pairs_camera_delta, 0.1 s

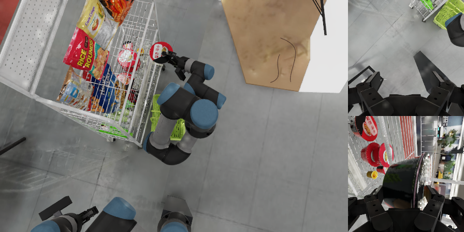R -43 -332 1551, -78 -38 50, -35 -39 -85, 68. L -318 359 947, 0 21 98, 84 -53 11, 85. Camera 1297, 0 -21 -98

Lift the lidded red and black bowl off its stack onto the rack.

R: position x=-1 y=-2 z=+1 rotation rx=+0.1 ry=+0.0 rz=+0.0 grip=-11 | L: position x=+0 y=+0 z=+0
